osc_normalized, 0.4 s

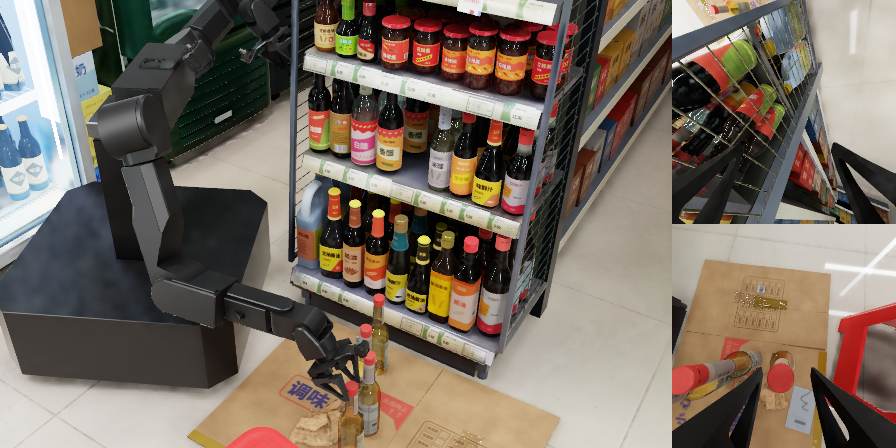R 492 -457 248, 53 -19 -83, -33 -94 1, 55. L 264 296 662, 55 -1 -83, -58 72 -39, 99. Camera 582 -1615 1467, -8 82 -56, 99 10 0

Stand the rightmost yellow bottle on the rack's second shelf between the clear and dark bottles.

[0.003, -0.001, -0.057, -0.083, -0.247, -0.002, -0.12, 0.000, 0.000, 0.000, 0.000, 0.000, 0.000, -0.99]
